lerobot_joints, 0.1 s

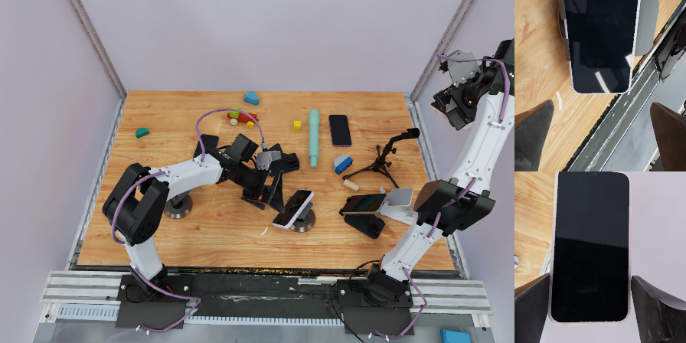R joints -27 110 138 -82 -7 -56, 378 -504 324, 58 -16 -80, 38 -82 44, 74. L joints -39 102 66 -25 40 -20, 218 -21 96, -12 -74 -67, -44 -56 70, 90. Camera -182 2 959, 51 2 -86, 2 -100 -1
{"right_j1.pos": -27.0, "right_j2.pos": 109.5, "right_j3.pos": 137.7, "right_j4.pos": -81.5, "right_j5.pos": -6.7, "right_j6.pos": -55.6, "right_grip.pos": 81, "left_j1.pos": -38.7, "left_j2.pos": 102.0, "left_j3.pos": 66.3, "left_j4.pos": -25.5, "left_j5.pos": 40.2, "left_j6.pos": -20.0, "left_grip.pos": 99}

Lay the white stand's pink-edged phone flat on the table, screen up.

{"right_j1.pos": -22.9, "right_j2.pos": 116.3, "right_j3.pos": 144.9, "right_j4.pos": -76.0, "right_j5.pos": -0.3, "right_j6.pos": -38.9, "right_grip.pos": 54, "left_j1.pos": -38.4, "left_j2.pos": 102.1, "left_j3.pos": 65.9, "left_j4.pos": -25.7, "left_j5.pos": 40.7, "left_j6.pos": -20.1, "left_grip.pos": 99}
